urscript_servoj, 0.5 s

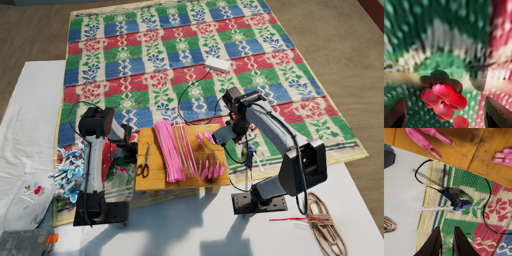R joints 20 81 66 -76 0 -91, 214 -233 405, -1 0 -100, 94 35 -1, 13. L joints -5 155 69 -4 8 -99, 338 257 25, 0 -14 -99, 100 7 -1, 67. Camera -174 -44 1186, 51 -2 -86, -7 -100 -1
servoj([0.3445, 1.4110, 1.1576, -1.3298, 0.0010, -1.5805]) # right
rq_move(222) # right
servoj([-0.0892, 2.7005, 1.2115, -0.0755, 0.1427, -1.7344]) # left
rq_move(81) # left

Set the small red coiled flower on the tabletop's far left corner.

rq_move(223) # right
servoj([-0.0758, 2.7038, 1.2100, -0.0700, 0.1448, -1.7214]) # left
rq_move(79) # left
